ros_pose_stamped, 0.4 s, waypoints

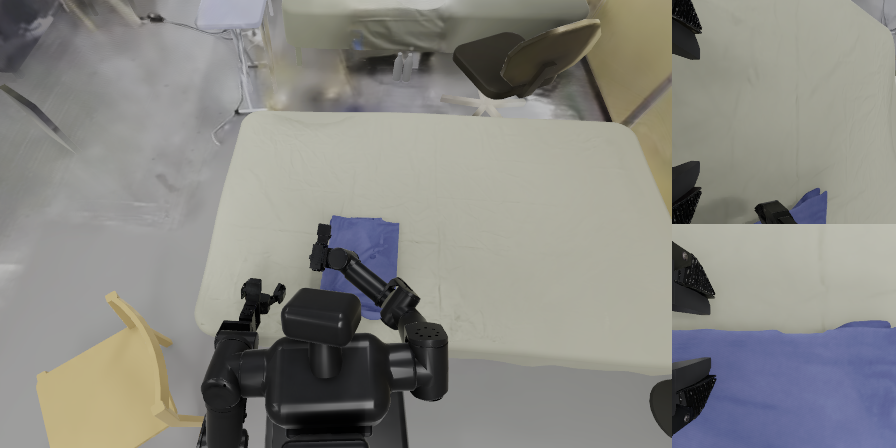R 485 19 30, 34 -7 -94, -19 -98 0, 38. L 369 236 123, 79 -11 -61, -15 -99 -2, 82. Camera -88 -34 1448, 46 0 -89, -3 -100 -2
right_pose: {position: {x: 0.4846, y: 0.0186, z: 0.0305}, orientation: {x: 0.980, y: -0.094, z: 0.174, w: 0.019}}
right_gripper: {position: 0.0381}
left_pose: {position: {x: 0.3694, y: 0.2361, z: 0.1229}, orientation: {x: 0.893, y: -0.073, z: 0.443, w: 0.026}}
left_gripper: {position: 0.0824}

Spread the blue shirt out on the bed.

right_pose: {position: {x: 0.4853, y: 0.0211, z: 0.0204}, orientation: {x: 0.980, y: -0.094, z: 0.174, w: 0.017}}
right_gripper: {position: 0.0376}
